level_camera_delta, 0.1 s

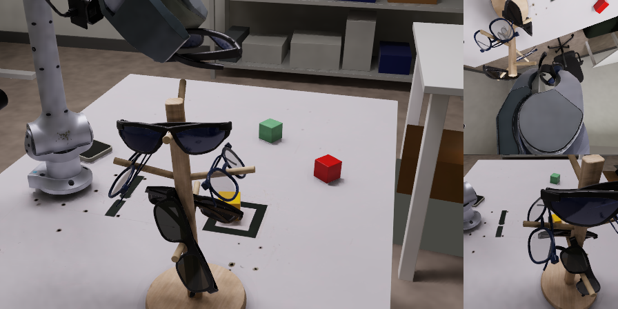R -70 218 739, 65 72 -26, 51 -17 84, 42. Camera 594, 0 48 88, 100 0 0

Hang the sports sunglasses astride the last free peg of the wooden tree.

R494498480483489507489
